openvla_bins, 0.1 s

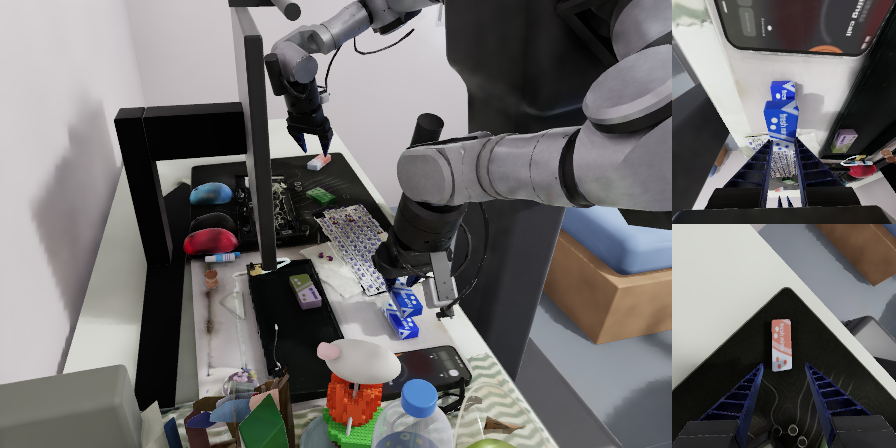R -57 -203 1355, 17 60 78, 90 23 -38, 61. L 107 107 821, -11 68 73, -96 12 -25, 31. Camera 574, 1 -86 -51

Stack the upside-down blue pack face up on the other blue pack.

128 129 130 128 128 128 154 128 129 128 128 126 125 0
